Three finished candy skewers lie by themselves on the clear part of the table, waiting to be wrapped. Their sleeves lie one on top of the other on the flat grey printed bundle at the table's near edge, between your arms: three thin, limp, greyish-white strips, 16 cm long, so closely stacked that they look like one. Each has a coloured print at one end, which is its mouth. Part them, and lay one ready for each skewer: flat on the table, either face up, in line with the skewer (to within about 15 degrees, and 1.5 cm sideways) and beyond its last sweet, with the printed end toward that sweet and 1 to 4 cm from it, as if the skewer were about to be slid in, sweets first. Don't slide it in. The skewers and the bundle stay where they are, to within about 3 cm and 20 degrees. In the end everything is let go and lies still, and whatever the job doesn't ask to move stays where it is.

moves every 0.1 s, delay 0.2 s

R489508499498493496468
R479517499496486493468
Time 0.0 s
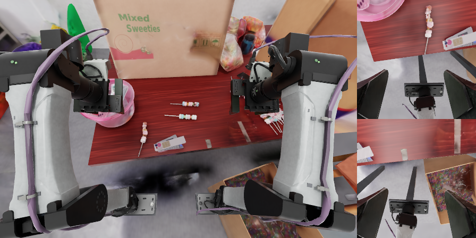C558 R559601324499589546600501500087 L443599323501588548600500499087

R470524498495480490481
R470522497496478488500
R473518496499478487500
R475516496500478487500
R475516496500478487500
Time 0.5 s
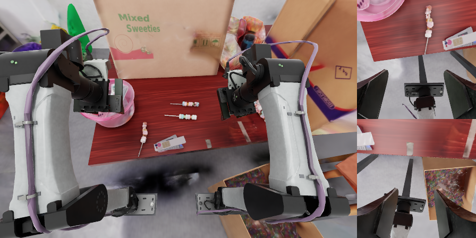C558 R548610324496593536598497520055 L443599323501588548600500499087

R475517497500477488500
R475518498499477488500
R475519498498477489500
R475521499497476489500
R474525500496476489500
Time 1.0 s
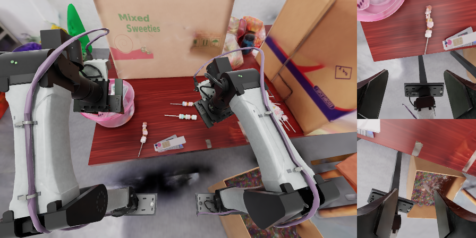C558 R534619323497595530584486552055 L443599323501588548600500499087

R474528500495475489500
R473527500495475490500
R473526499495475490500
R473526499495475491500
R473527498495474491500
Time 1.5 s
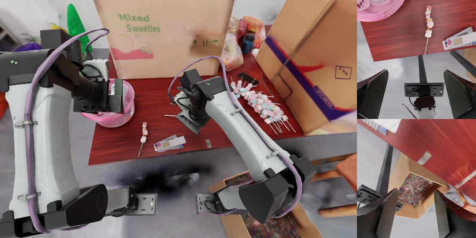C558 R521629323497597523562484577055 L443599323501588548600500499087

R473527498495474491500
R472527497494473492500
R472528497494473492500
R472528497494473493500
R471527496494473494500
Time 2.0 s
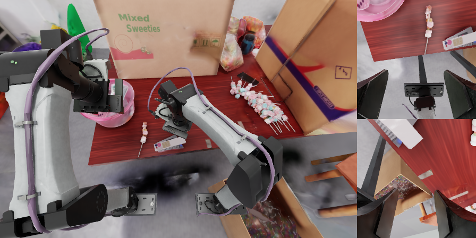C558 R509639323498599516536486592055 L443599323501588548600500499087

R471527496493472495500
R471527496493472496500
R473526496493473497500
R476523497493475499500
R480518497494479500500
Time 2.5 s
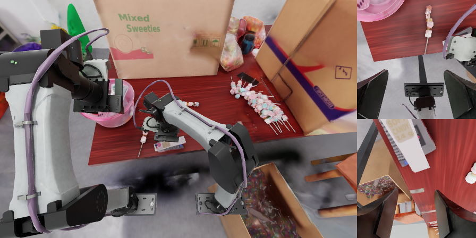C558 R499651322501600509504491600055 L443599323501588548600500499087

R486516497495482500500
R491514497495485500500
R494513495495487500500
R497514493495489499500
R500516491494490498500
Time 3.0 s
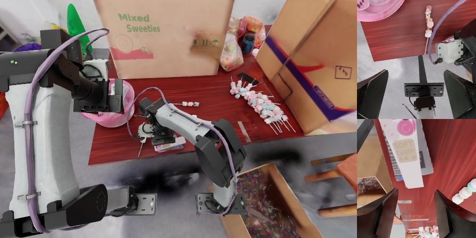C558 R493657324499600506483494598055 L443599323501588548600500499087

R501517490494491497500
R501517490494491497500
R501515490494492498500
R501512490494493498500
R501509490495495498500
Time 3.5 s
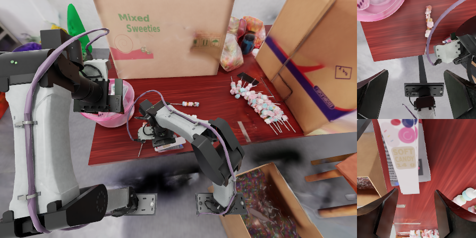C558 R492661324499600504473495596055 L443599323501588548600500499087

R502508490495496498500
R503507489495497497500
R503507489495497497500
R503507489495498497500
R503506489495498497500
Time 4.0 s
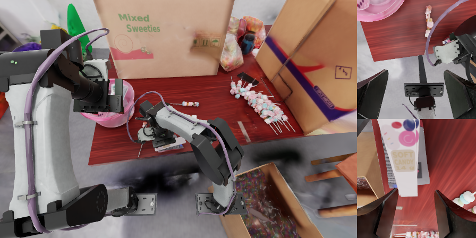C558 R492662324498600504471495596055 L443599323501588548600500499087

R503504491496499498500
R504501493497499498500
R505500495497500498500
R504499496
R503499498
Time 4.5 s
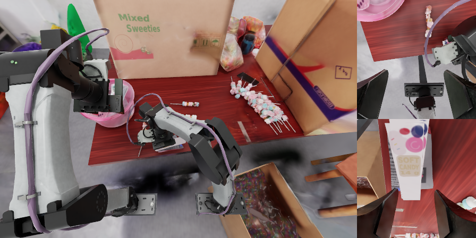C558 R492664322499600501469499595055 L443599323501588548600500499087

hold
hold
hold
R499499502
R499499502
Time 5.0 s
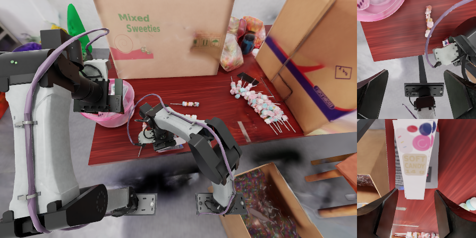C558 R493664321501600499469501595055 L443599323501588548600500499087

R499499502
R499499502
R499499502
R499499502
R499499502
R499499502
R499499502
R499499502
R498503500
R498506499
R498509498
R498512497501499501500
R498514496
R498516495
R496514496
R496512497
R497510497
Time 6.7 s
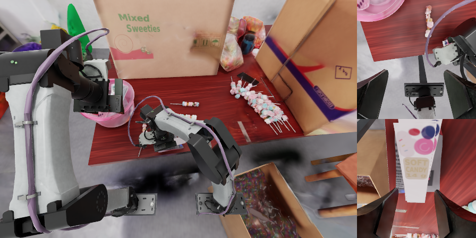C558 R493666321501600499469501595055 L443599323501588548600500499087

R498508497
R498507497
R498507496
R499506497
R499504498
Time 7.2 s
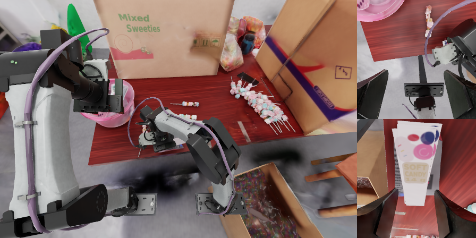C558 R492668320500600499468501595055 L443599323501588548600500499087

hold
hold
hold
hold
hold
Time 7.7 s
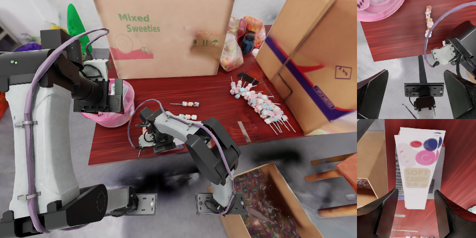C558 R492669320500600500468500595055 L443599323501588548600500499087

R500500500500500500479
R500500500500500500479
R500500500500500500487
hold
hold
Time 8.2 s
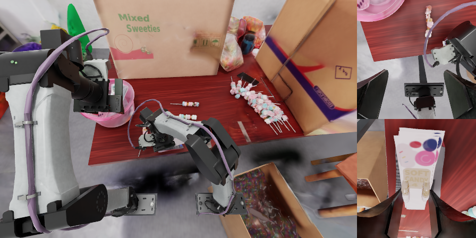C558 R492669320500600500468500595037 L443599323501588548600500499087

hold
R500500500500500500507
hold
hold
hold
hold
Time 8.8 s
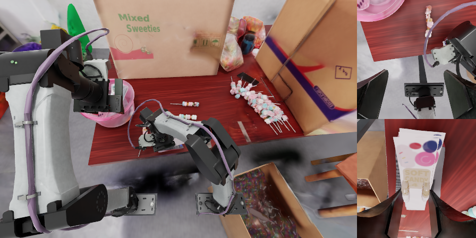C558 R492669320500600500468500595037 L443599323501588548600500499087

hold
R500495500
R500490500
R500474500
R500459500
R499461500
R501469499
R504478496
R503480497
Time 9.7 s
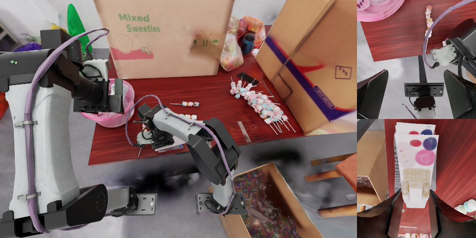C558 R491664321500600499468501595037 L443599323501588548600500499087

R501480499
R501480500
R500482501
R499486501
R500493501
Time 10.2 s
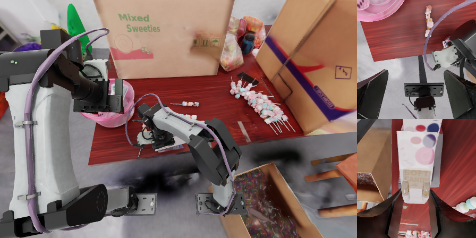C558 R492661320501600499468502595037 L443599323501588548600500499087

hold
R501502500
R500502500
R500502500
R500502501
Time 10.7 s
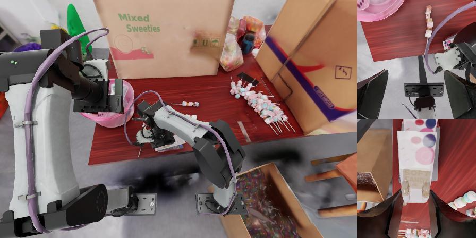C558 R492658320500600500468500595037 L443599323501588548600500499087

R500502501
R500502500
R500502501
R500502501
R500502500
R500502500
R500502500
R500502501
R500502500
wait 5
R505483505
R510465509
R521463517501502499500
R532468524502503499500
R542478524501503498500
R543483525501502497500
R541485527503501498500
R540486528504501498500
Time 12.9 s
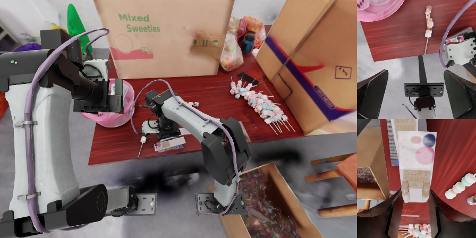C558 R500652327499600501474499597037 L443599323501588548600500499087

R528486520504500499500
R528486522504500499500
R530486525505500499500
R535486531506501499500
R540487536507502499500
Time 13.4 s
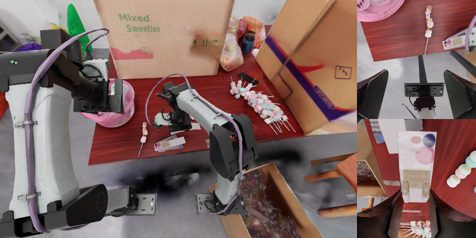C558 R512652335499600501479499598037 L443599323501588548600500499087

R539488538507502498500
R538490538507501498500
R526493530506500498500
R527498530505500497500
R529501532504500497500
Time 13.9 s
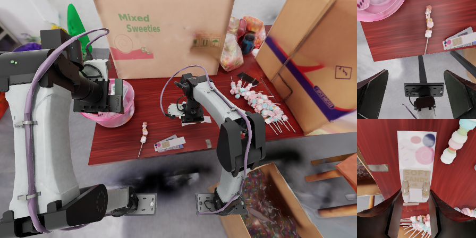C558 R526648345498600506487494599037 L443599323501588548600500499087

R535501538504502497500
R530500532504501497500
R530500531504501497500
R531500531504501497500
R536500536504502497500
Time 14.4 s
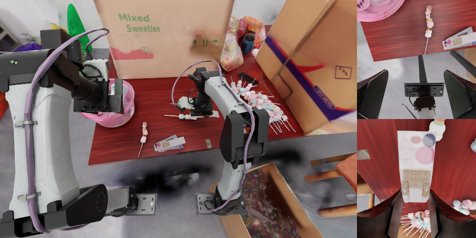C558 R537648353498600509492491599037 L443599323501588548600500499087

R542501537504503497500
R543501537504503497500
R541501535503502497500
R528501525
R525510523500500498500
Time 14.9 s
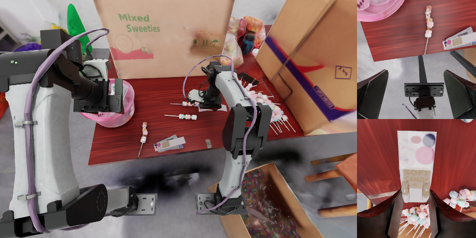C558 R550648365499599515498485599037 L443599323501588548600500499087

R523519523499500498500
R522521524
R518530522498500498500
R512533523
R506527521
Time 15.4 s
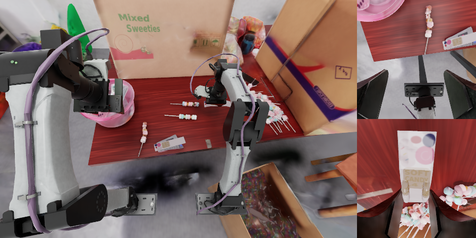C558 R559654374500599515501485599037 L443599323501588548600500499087

R505527523
R505523524
R505522524502499499500
R505521521
R504518519502499498500
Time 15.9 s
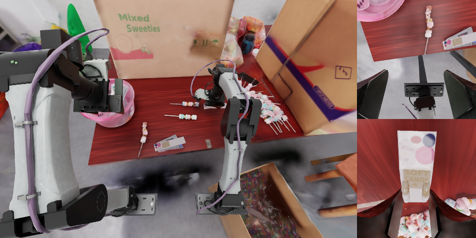C558 R560664379500599514501486599037 L443599323501588548600500499087

R504514516503499498500
R505511517504499498500
R505511517504499498500
R505513516503499498500
R504513516503499498500
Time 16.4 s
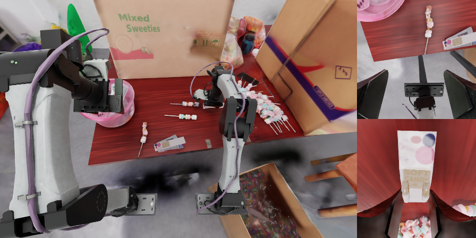C558 R560667382500599515501485599037 L443599323501588548600500499087

R504512516503499498500
R505508514503499498500
R505506512502499498500
R505505510
R505505509
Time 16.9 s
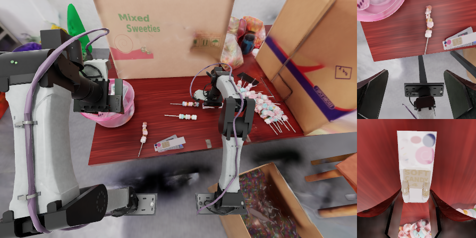C558 R560670384500599516501484599037 L443599323501588548600500499087

R505506508
R505507507
R504506505
R504503503
R503500503
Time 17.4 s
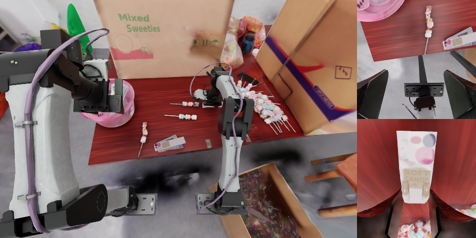C558 R560671386500599517501483599037 L443599323501588548600500499087

R503498503
R503499501
R503500500
R502501499
R502501499
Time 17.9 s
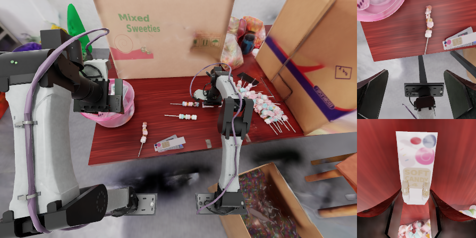C558 R560671387501598518499482598037 L443599323501588548600500499087

hold
hold
hold
hold
hold
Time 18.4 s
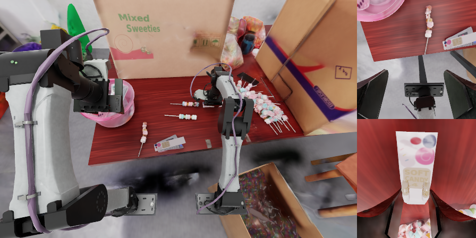C558 R561671387501598518500482598037 L443599323501588548600500499087

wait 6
R499501499500500500528
R499501499500500500528
R500501499500500500518
hold
hold
hold
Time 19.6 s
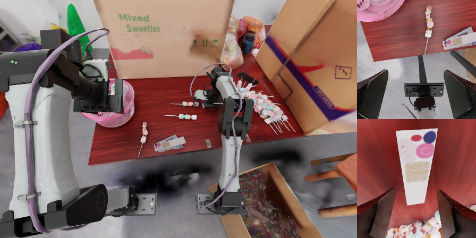C558 R561672386501598517500483598064 L443599323501588548600500499087

R499496500500500500510
R499493500500500500510
R499487500500500500507
R499481501
R499467501503500500500
R499457500504500500500
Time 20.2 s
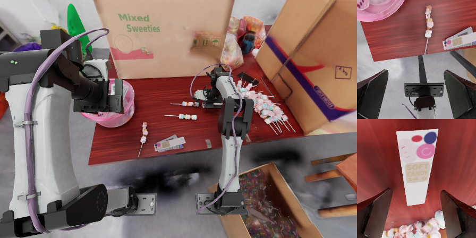C558 R561672387501598518500482598075 L443599323501588548600500499087

R490456488503499500500
R481451479503498500500
R479452478503497500500
R471460475503497499500
R465472471501496500500
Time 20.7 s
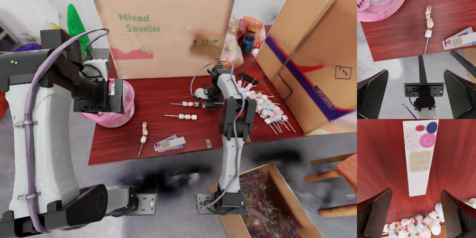C558 R560664383501598518499482598075 L443599323501588548600500499087

R462481465499496500500
R471481479
R472478483504499500480
R472477481504500500480
R467478474503499500488
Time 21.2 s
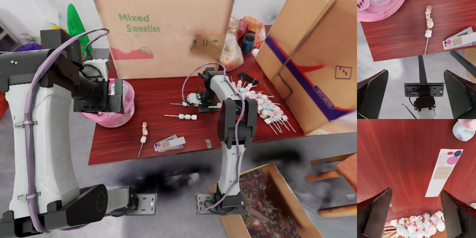C558 R549662372501599513492488599071 L443599323501588548600500499087

R472477481503499501500
R472478480504499501500
R472480477503499501500
R467482469501499500500
R471480479503499501500
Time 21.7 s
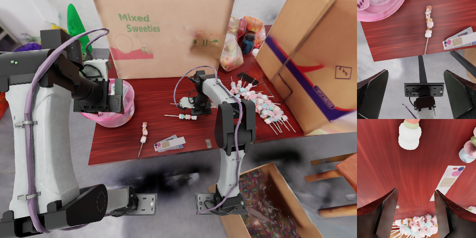C558 R539661364501599511488489599055 L443599323501588548600500499087

R472481478502499501500
R474482474501500501500
R469482468501499501500
R473482474
R473482473501499501500
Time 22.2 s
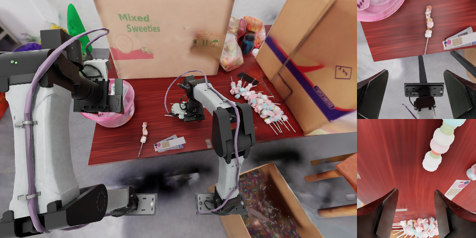C558 R528660354502600508484492598055 L443599323501588548600500499087

R474483472500500501500
R471484466499499501500
R476484471
R476484468499500501500
R477484466498500501500
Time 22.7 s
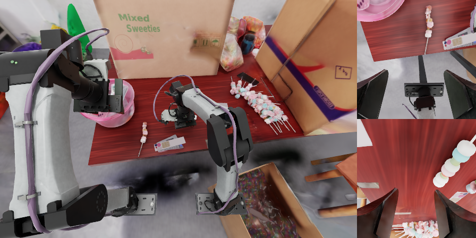C558 R515659344501600507478493597055 L443599323501588548600500499087

R472485459496499501500
R478485465497499501500
R479485464496500501500
R479486462496500501500
R473486457495499501500
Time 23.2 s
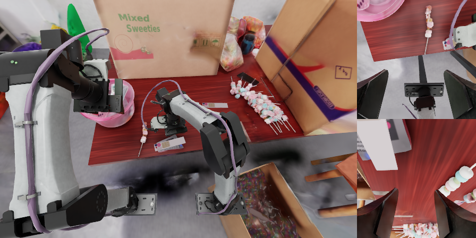C558 R505659336501600506474495596055 L443599323501588548600500499087

R478486463495499501500
R482492465495500501500
R485496468495502502500
R484499468495501502500
R484499470496500502500
